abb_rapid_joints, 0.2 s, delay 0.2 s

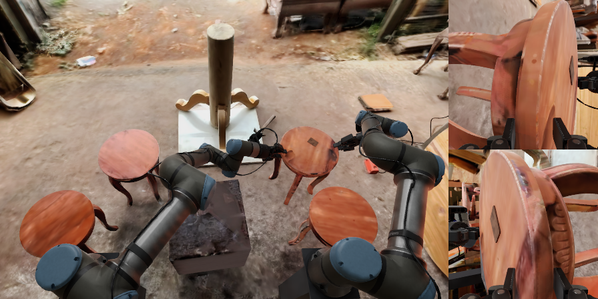R joints -118 -178 -32 -111 139 -58, 648 -663 442, -7 90 -43, 5 -43 -90, 40. L joints -123 -188 -34 6 49 -64, 609 -369 444, 17 -88 -44, 7 -44 90, 40. Camera -161 -12 1646, 55 -4 -83, -3 -100 3
T_ROB_R: MoveAbsJ [-117.6,-178.0,-31.6,-110.8,139.0,-58.3], vmax, fine, tool0;
T_ROB_R: g_MoveTo 40.2;
T_ROB_L: MoveAbsJ [-123.3,-188.4,-34.5,5.7,48.9,-63.6], vmax, fine, tool0;
T_ROB_L: g_MoveTo 40.3;

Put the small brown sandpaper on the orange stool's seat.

T_ROB_R: MoveAbsJ [-118.0,-179.0,-29.0,-112.7,138.5,-58.6], vmax, fine, tool0;
T_ROB_R: g_MoveTo 66.1;
T_ROB_L: MoveAbsJ [-122.9,-187.1,-37.3,7.0,48.6,-63.4], vmax, fine, tool0;
T_ROB_L: g_MoveTo 66.1;
